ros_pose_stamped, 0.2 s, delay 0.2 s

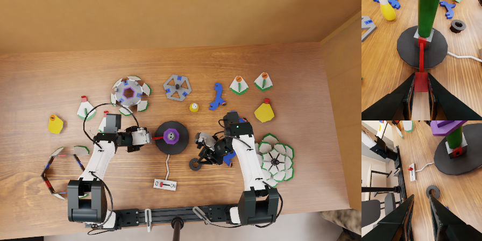R 245 -119 125, -32 68 -66, 74 -26 -63, 28. L 330 99 40, 2 -73 -69, -99 -8 6, 21. Camera 271 -28 1115, 12 -2 -99, -4 -100 1
right_pose: {position: {x: 0.2452, y: -0.1185, z: 0.1250}, orientation: {x: -0.793, y: -0.449, z: -0.030, w: 0.412}}
right_gripper: {position: 0.0282}
left_pose: {position: {x: 0.3298, y: 0.0990, z: 0.0404}, orientation: {x: 0.683, y: -0.614, z: 0.271, w: 0.288}}
left_gripper: {position: 0.0215}

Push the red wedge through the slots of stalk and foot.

right_pose: {position: {x: 0.2452, y: -0.1185, z: 0.1251}, orientation: {x: -0.793, y: -0.449, z: -0.030, w: 0.412}}
right_gripper: {position: 0.0281}
left_pose: {position: {x: 0.3437, y: 0.0854, z: 0.0471}, orientation: {x: 0.612, y: -0.676, z: 0.276, w: 0.303}}
left_gripper: {position: 0.0000}
